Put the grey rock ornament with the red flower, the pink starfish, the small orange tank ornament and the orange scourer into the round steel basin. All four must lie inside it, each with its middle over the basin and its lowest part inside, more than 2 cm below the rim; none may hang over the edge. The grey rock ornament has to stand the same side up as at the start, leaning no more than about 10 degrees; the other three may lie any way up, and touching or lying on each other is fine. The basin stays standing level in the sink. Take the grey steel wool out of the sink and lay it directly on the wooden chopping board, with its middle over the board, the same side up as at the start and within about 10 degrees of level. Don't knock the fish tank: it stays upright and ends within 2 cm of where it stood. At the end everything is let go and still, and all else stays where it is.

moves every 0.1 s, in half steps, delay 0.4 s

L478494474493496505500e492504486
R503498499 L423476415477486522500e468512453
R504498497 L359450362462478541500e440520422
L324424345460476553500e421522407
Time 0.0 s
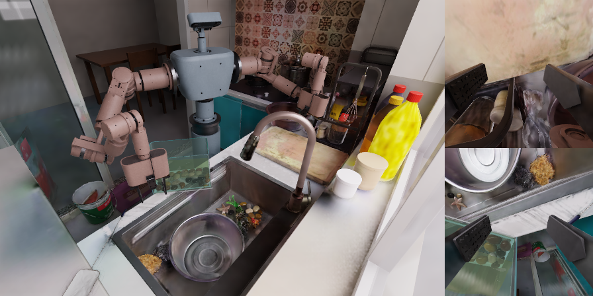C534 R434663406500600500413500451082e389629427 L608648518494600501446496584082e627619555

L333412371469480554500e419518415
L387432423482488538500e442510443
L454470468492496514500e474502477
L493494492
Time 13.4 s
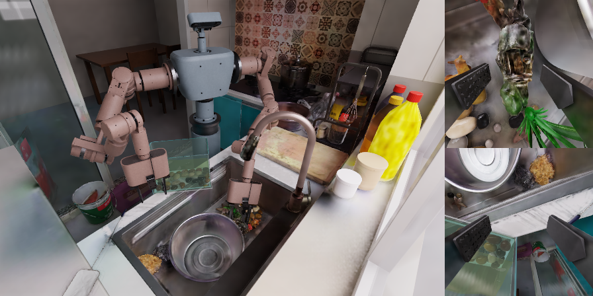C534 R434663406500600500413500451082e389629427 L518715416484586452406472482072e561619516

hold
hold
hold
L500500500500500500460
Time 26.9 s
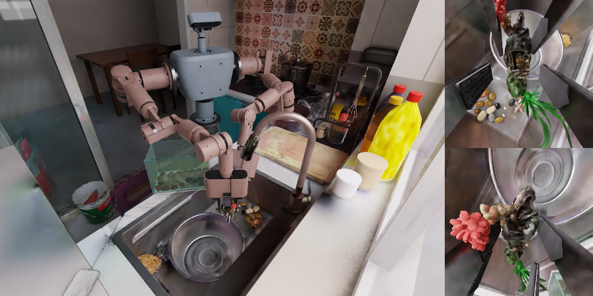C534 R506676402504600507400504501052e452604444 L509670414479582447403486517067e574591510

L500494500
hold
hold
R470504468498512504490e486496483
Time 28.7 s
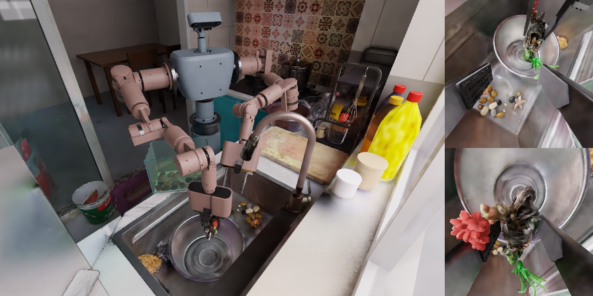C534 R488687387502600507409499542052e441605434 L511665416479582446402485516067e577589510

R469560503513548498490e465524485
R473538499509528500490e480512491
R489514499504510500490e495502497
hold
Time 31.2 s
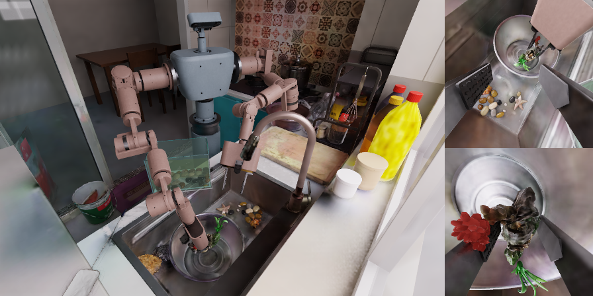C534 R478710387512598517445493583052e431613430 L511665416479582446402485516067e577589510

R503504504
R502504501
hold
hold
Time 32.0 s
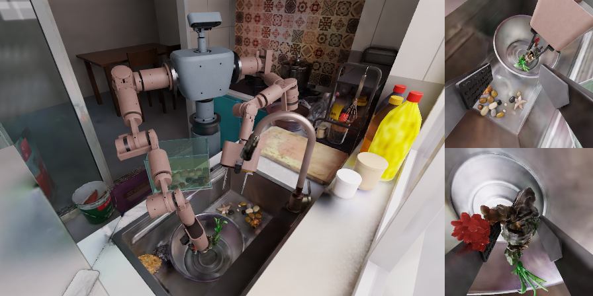C534 R478712387512598517445493583052e432613431 L511665416479582446402485516067e577589510

Re493508501
Re493508501
R500500500500500500518e500514504
R500500500500500500518e500514504
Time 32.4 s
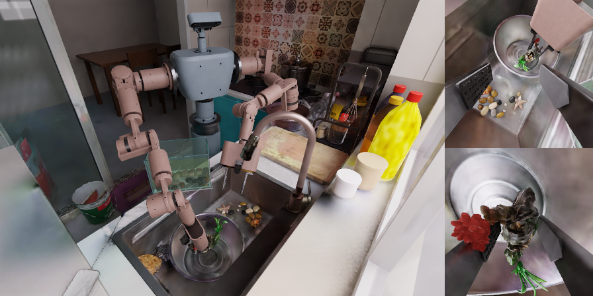C534 R478712387512598517445493583052e433613431 L511665416479582446402485516067e577589510

R501502503501500498510
hold
hold
hold
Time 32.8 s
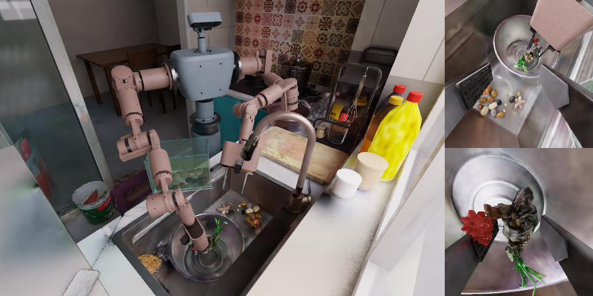C534 R479711387513598517445493583070e433614431 L511665416479582446402485516067e577589510

R497488496
R496476495
R496474495
R496474495e493488492
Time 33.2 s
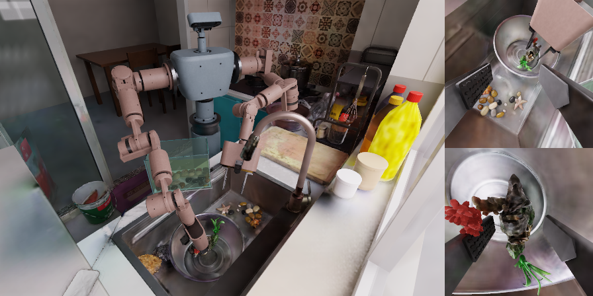C534 R478711387513598517445493583070e433615432 L511665416479582446402485516067e577589510

R496474495502500501500e493480487
R491472491e502478492
R498470492
R497476496
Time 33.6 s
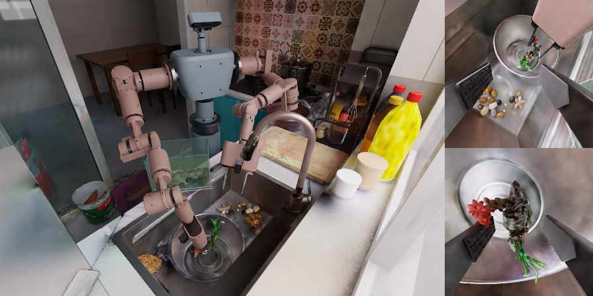C534 R478706386513598517445493583070e433615432 L511665416479582446402485516067e577589510

R499486497
R500496500
Re501492498
Re502490496
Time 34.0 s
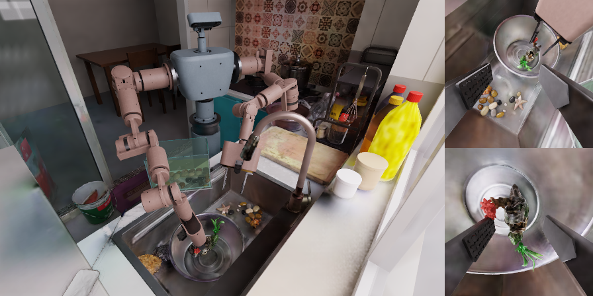C534 R477701385512598518445492583070e432613431 L511665416479582446402485516067e577589510

Re504490497
Re504490497
Re504490497
Re500488496 L517532498505496496500e489512499
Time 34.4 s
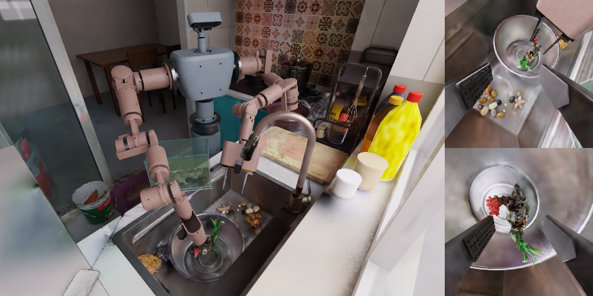C534 R477700385512598517445492583070e432613431 L511665416479582446402485516067e577589510

Re500488496 L556608498511488483500e465540497
Re504488497 L594678508518480471500e440570497
Re505490498 L609692521517478464500e426584503
Re505490498 L596656525514482466500e429578509
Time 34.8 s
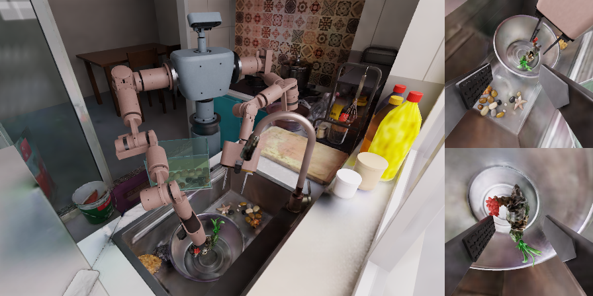C534 R477700385513598517445492583070e431613431 L515670415483583447402488513067e573593510

Re504490497 L557596520507490479500e450552509
Re504490497 L518538510502496492500e482520504
Re505490498 L501508503
Re505490498
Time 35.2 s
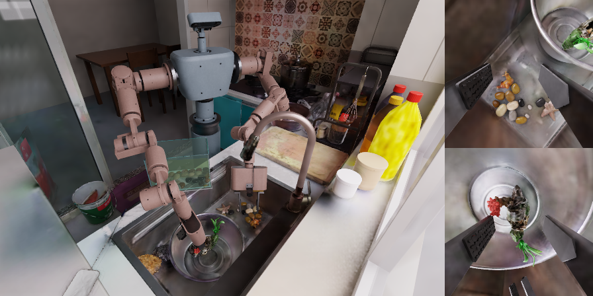C534 R477700385512598517445492583070e431613430 L536704418510589456401511499067e564603510

Re505490498
Re505490498
Re502488496 L504512502500500500504
Re502488496 L504522502
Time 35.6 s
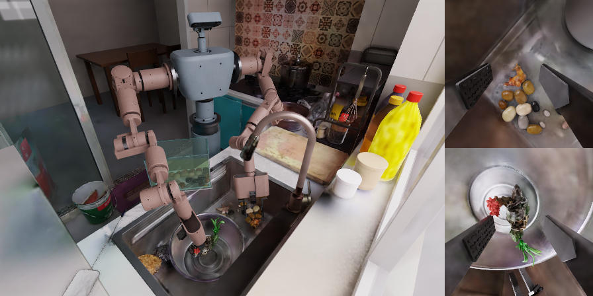C534 R477700385512598517445492583070e431613430 L537707419512589457401513498067e560608511

Re505490498 L504526505500502500500
Re505490498 L504520505
Re505490498 L501518503
Re505490498 L504520502
Re505490498 L503520504
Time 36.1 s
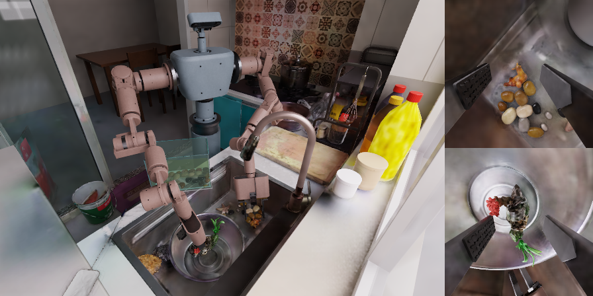C534 R477700385512598518445492583070e430613430 L537710419512589457401513499070e559609512

Re505490498 L503518504
Re507490499 L502516501
Re507490499 L502514501
Re505490498 L501512503
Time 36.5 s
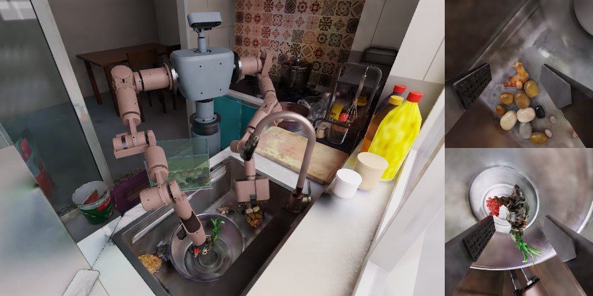C534 R477700385512598518445492583070e430613430 L538715420512589457401513499070e559612513

Re505490498 L501510503
Re507490499 L502510501
Re507490499 L502510501
Re507490499 L499508502
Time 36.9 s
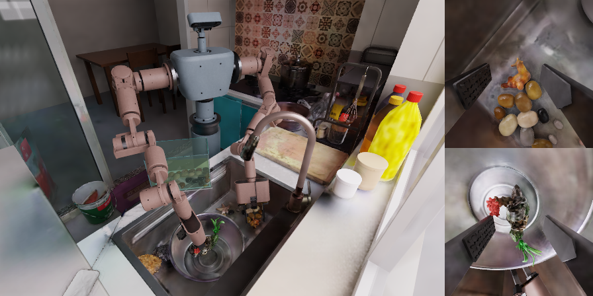C534 R477700385512598518445492583070e430613430 L539717420512589457401513499070e558614513

Re507490499 L499508502
Re507490499 L500506500
Re507490499 L502506501e504510505
Re507490499 L502506501e507510504
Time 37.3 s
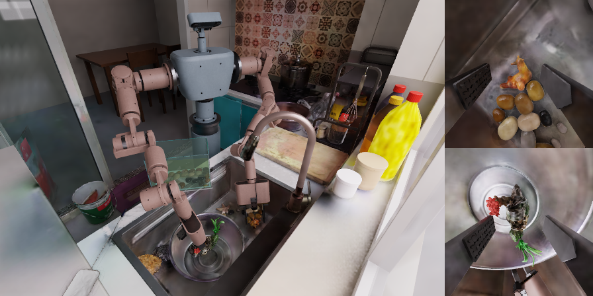C534 R477700385512598518445492583070e430613430 L539719420512589456401513499070e557616514

Re507490499 L499506502
Re507490499 L499504502
Re507490499 L502506501
Re505490498 L502506501
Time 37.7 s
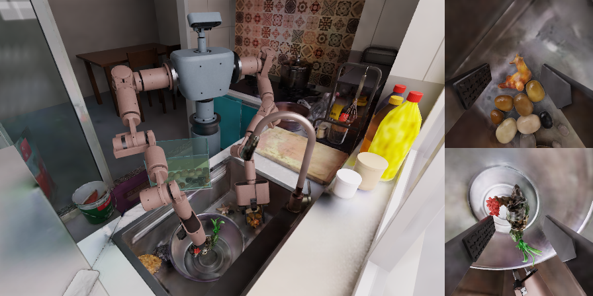C534 R477700385512598518445492583070e430613430 L539720420512589457401513499070e556617514

Re507490499 L502504501e506504501
Re507490499 L502504501
Re507490499 L500506500
Re507490499 L500506500497500501500
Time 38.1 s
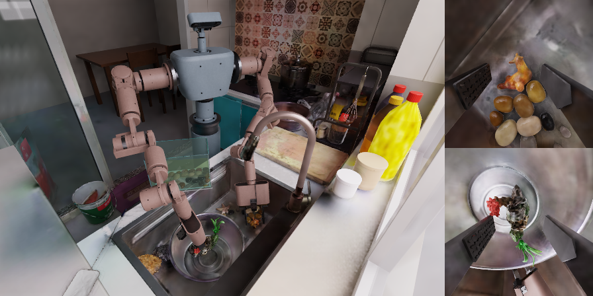C534 R477700385512598518445492583070e430613430 L539721420512589456401513500070e556618515

Re505490498 L501506503e509502500
Re505490498 L504504502
Re507490499
Re507490499
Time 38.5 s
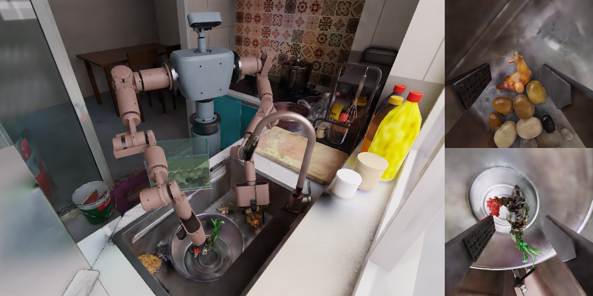C534 R477700385512598518445492583070e430613430 L538722420511589456401512499070e555619515

Re507490499
Re507490499
Re507490499
Re507490499
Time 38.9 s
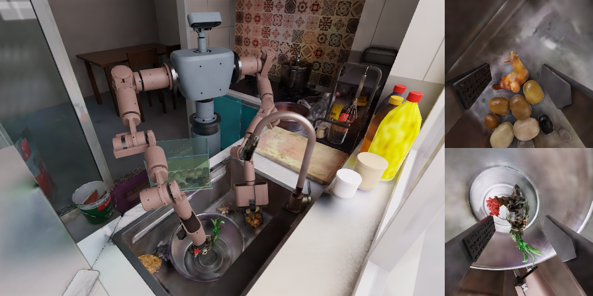C534 R477700385512598518445492583070e430613430 L538722420511589455401513501070e556619515

Re507490499
Re505490498
Re507490499
Re507490499
Re505490498
Re507490499
Re507490499
Re504488497 L504500500500498500495
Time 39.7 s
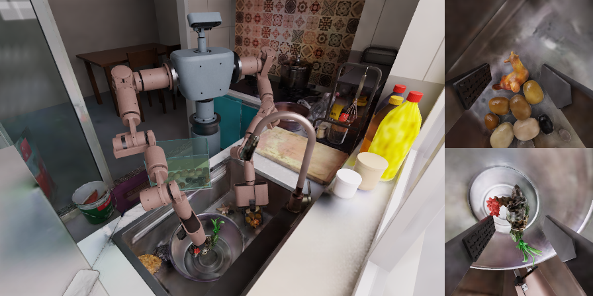C534 R477700385512598518445492583070e430613430 L538722420511589455401513501070e556619515

Re504488497 L504500500500498500495
Re505490498 L502500501500498500491
Re505490498 L502500501500498500491
Re505490498 L504502500500498500491
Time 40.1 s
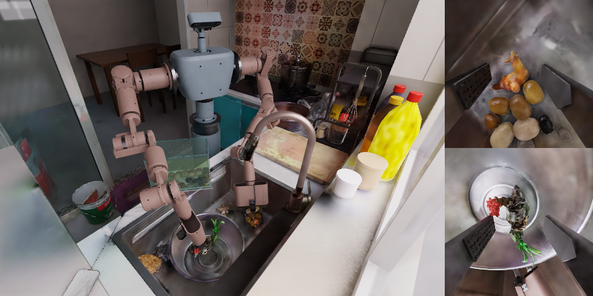C534 R477700385512598518445492583070e430613430 L538722420511589455401513501067e556619515

Re507490499 L504502502502498501491
Re507490499 L504500502502500501491
Re507490499 L502500501500500500491
Re507490499 L503500499500498500491
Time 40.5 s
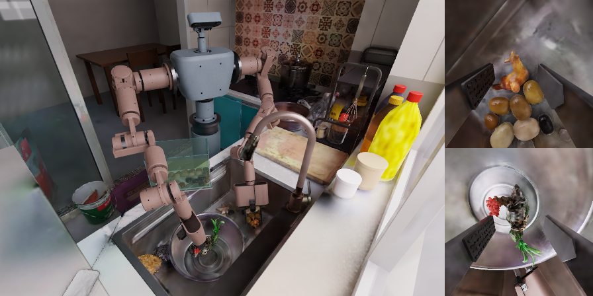C534 R477700385512598518445492583070e430613430 L538722420511589455401512500055e556619515

Re507490499 L504500500500498500491
Re507490499 L504500500501500498491
Re507490499 L504502500500500500491
Re507490499 L502502501500498500495
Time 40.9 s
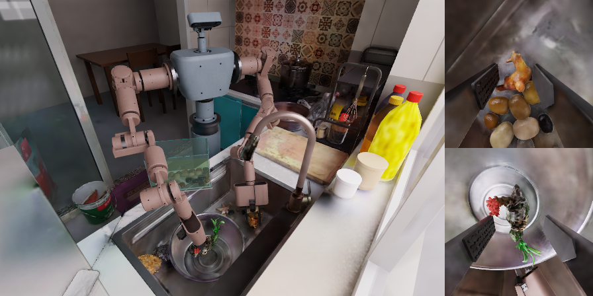C534 R477700385512598518445492583070e430613430 L538722420511589455401512500046e556619515

Re507490499 L503500499500498500495
Re507492499 L496490498500500500495
Re509492500 L489480494498502499505
Re507492499 L489476492
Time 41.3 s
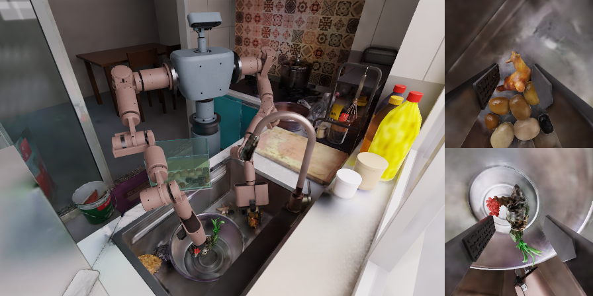C534 R477700385512598518445492583070e430613430 L538722420511589455401512500045e556619515

Re507490499 L487476491497502501500
Re507490499 L487474491
Re507492499 L486474492498504499500
Re507492499 L486476492
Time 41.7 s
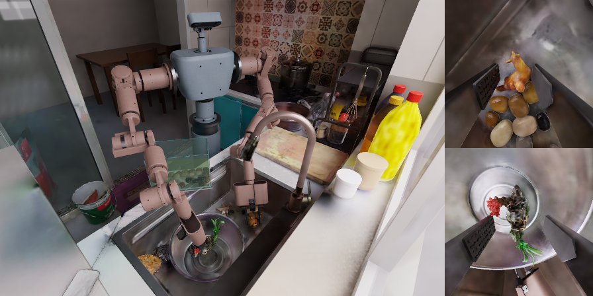C534 R477700385512598518445492583070e430612429 L537720420511589455401513500045e557617514

Re507490499 L491486495
Re507490499 L497494496
Re509492500
Re507492499
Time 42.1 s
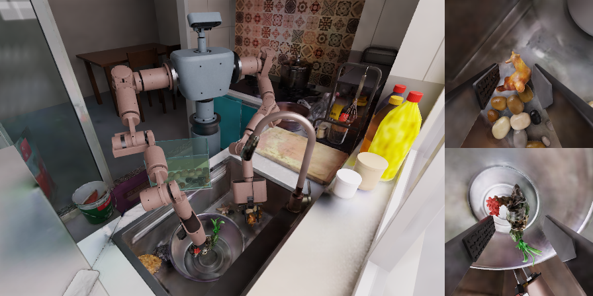C534 R477700385512598518445492583070e430612429 L534715418511588454401513501045e557615513

Re507490499
Re507490499
Re507492499
Re507492499
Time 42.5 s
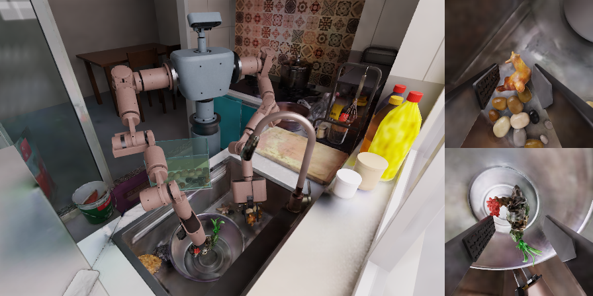C534 R477700385512598518445492583070e430612429 L534714418511588453401513501045e557614513

Re507490499
Re504486497 L500496496497506496500e510498499
Re504488497 L506480481492522486500e518492496
Re505490498 L508462464487542474500e528484495
Re507490499 L505448453483558464500e535478494
Re507490499 L494438453480568457500e538472493
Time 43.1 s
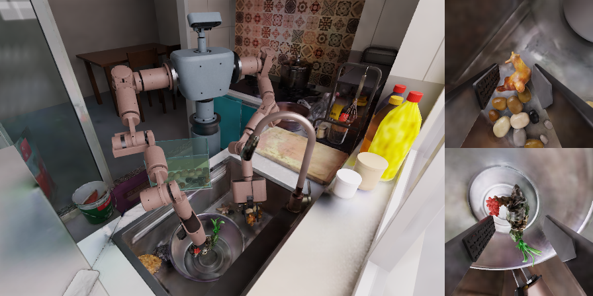C534 R477700385512598518445492583070e430612429 L533713417510587452401515506045e559613513

Re507490499 L484438462479572455500e542468493
Re507490499 L477444476481570455500e541468495
Re507492499 L472454489484560462500e536472497
Re509492500 L474466497488546468500e528478499
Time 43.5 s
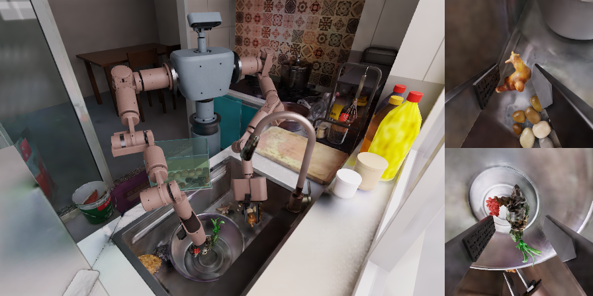C534 R477700385512598518445492583070e429612429 L533703409508578438417540539045e564609512

Re509492500 L484480500493528480500e516486500
Re509492500 L495492502498512495500e509492500
Re509492500
Re509492500
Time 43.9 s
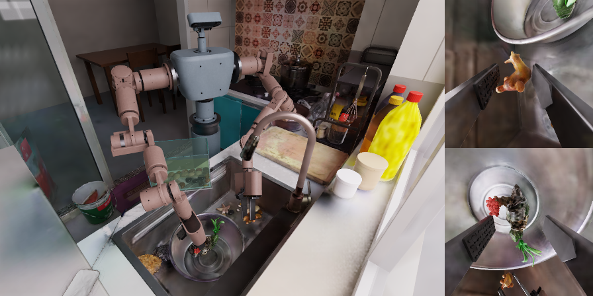C534 R477700385512598518445492583070e429612429 L527693406499569427456565562045e571604511

Re507492499
Re507492499
Re504486497 L460480494493516492500e489494496
Re504486497 L385448490482548479500e471482491
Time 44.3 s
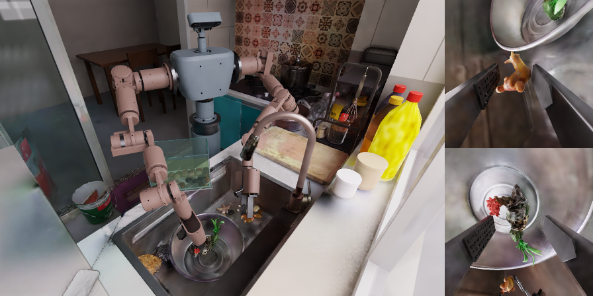C534 R477700385512598518445492583070e429612429 L526692406497568427461567564045e572603511

Re507490499 L368444496480554478500e468480492
Re509492500 L431472501491528488500e484490496
Re507492499 L486494501499506497500
Re507490499 L500500500
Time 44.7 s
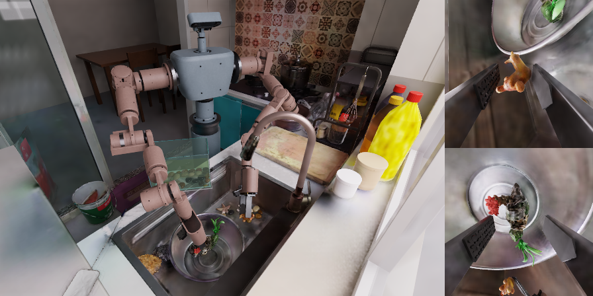C534 R477700385512598518445492583070e429611429 L512686405487563423481575564045e571601510

Re509492500
Re509492500
Re509492500
Re509494500
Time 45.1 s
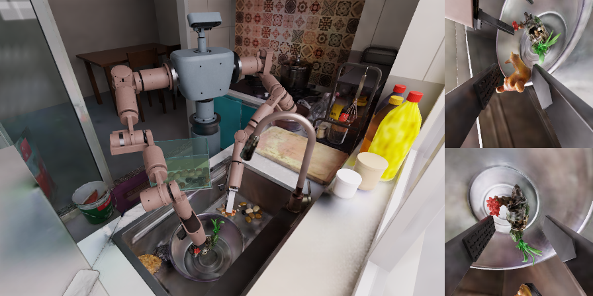C534 R477700385512598518445492583070e428611429 L506684405483561423489577563045e568600510

Re509494500
R543464517496480498500e528474506
R629384561487438495500e575446529
R681324607478408495500e603432554
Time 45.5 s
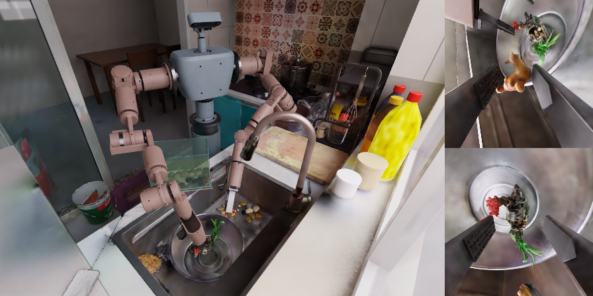C534 R477700385512598518445492583070e430610429 L506684405483561423489577563045e568600510

R645352602480422496500e582446549
R562434550489464499500e537474525
R510488510497494501500
hold
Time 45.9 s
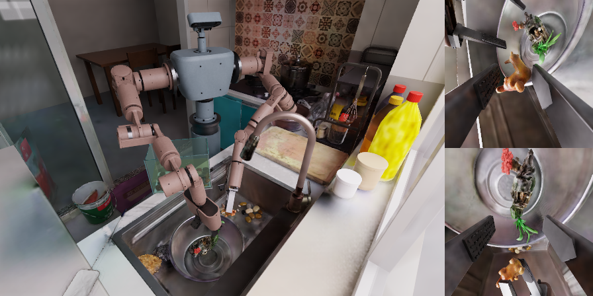C534 R501676399508599512413501550070e439603433 L506684405483561423489577563045e568600510

hold
hold
R499512502500500500511
R499522502500500500511
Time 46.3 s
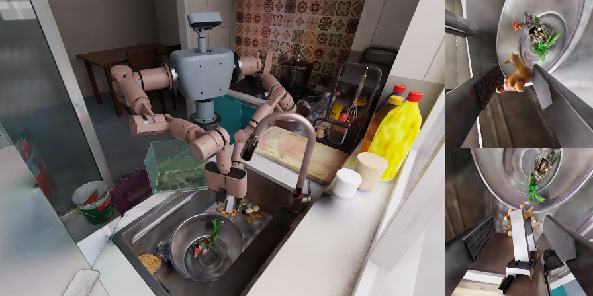C534 R506671403507599510409503542070e445599437 L506684405483561423489577563045e568600510

R496526503
R497524501
R497524501
R499516502
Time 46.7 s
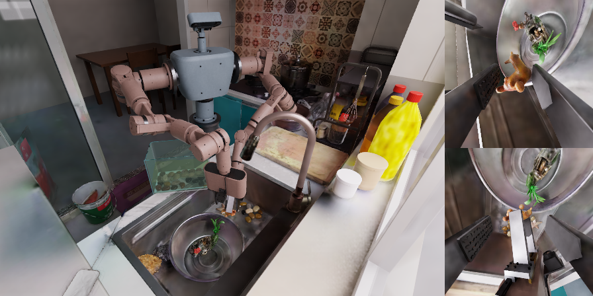C534 R506674404507599510409502542080e445601437 L506684405483561423489577563045e568600510

R501514503
R502514501
R501514503
R501514503
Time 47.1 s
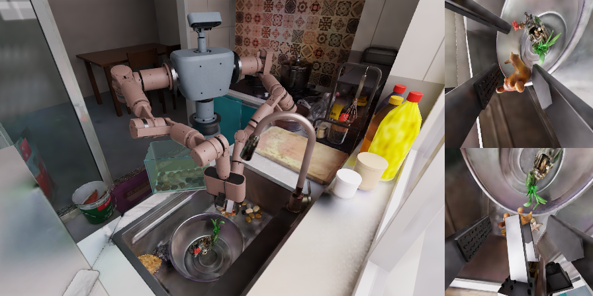C534 R505678404507599510409502542080e445604437 L506684405483561423489577563045e568600510

R501514503
R502512501
R502510501
R502508501
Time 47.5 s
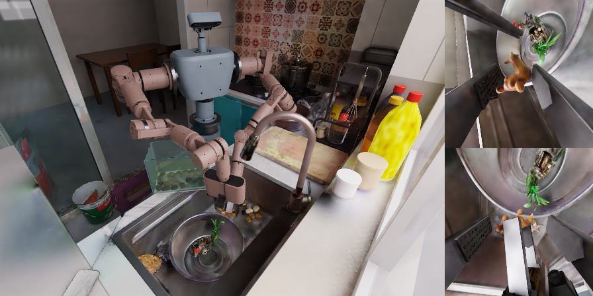C534 R506681404507599510409502542080e444605438 L506684405483561423489577563045e568600510

R501508503
R501508503
R502506501
R500506500
